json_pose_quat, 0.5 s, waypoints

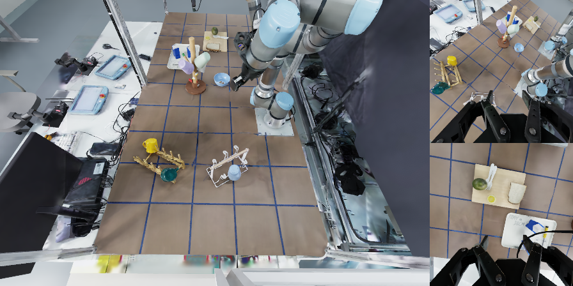R 633 -583 305, -1 1 -100, -17 99 1, 83. L 332 605 555, 7 -42 -90, -79 -58 20, 72. Camera 447 1137 1015, -2 -49 -87, -100 -1 3
{"right": {"position": [0.633, -0.583, 0.305], "rotation": [0.004, 0.084, -0.996, -0.005], "gripper": 0.083}, "left": {"position": [0.332, 0.605, 0.555], "rotation": [0.177, 0.880, -0.422, 0.127], "gripper": 0.072}}

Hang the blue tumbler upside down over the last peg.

{"right": {"gripper": 0.084}, "left": {"position": [0.348, 0.734, 0.413], "rotation": [0.255, 0.845, -0.406, 0.239]}}
